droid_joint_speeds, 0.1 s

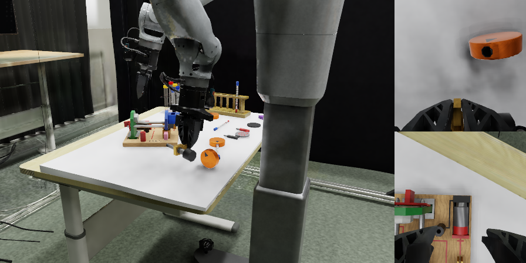R joints -4 -50 -25 -77 106 46 -11, 515 -199 144, 22 11 -97, 45 -89 0, 49. L joints -7 -102 54 -101 -87 45 2, 242 1 65, 6 16 -99, -94 35 0, 7. Camera -139 736 389, 41 -85 -32, -90 -43 0

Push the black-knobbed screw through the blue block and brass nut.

[0.00, 0.00, 0.00, 0.00, 0.00, 0.00, 0.00, 0.37, -0.04, 0.05, -0.01, -0.02, 0.02, -0.04, -0.02, 1.00]
